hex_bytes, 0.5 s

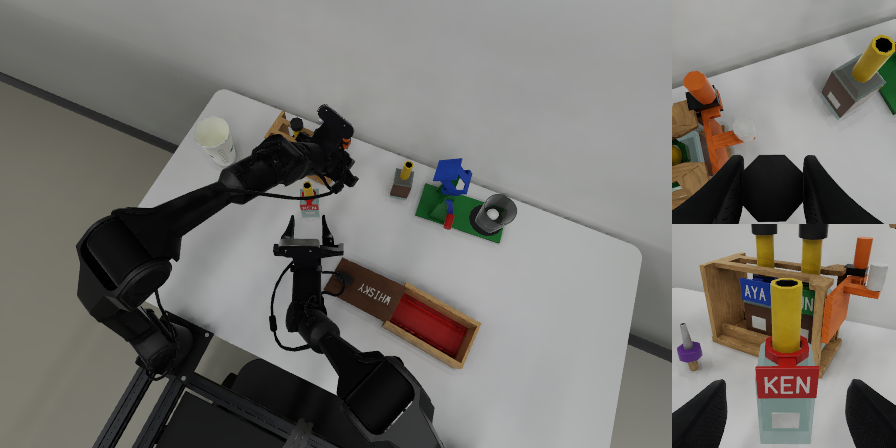R -60 768 284, -1 20 98, 100 0 1, 61. L 15 674 389, 45 77 45, 71 0 -70, 27. Camera 869, 0 94 34, 100 0 0

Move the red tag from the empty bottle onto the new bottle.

80580A9047FD8057FF619800800800800800800FFF
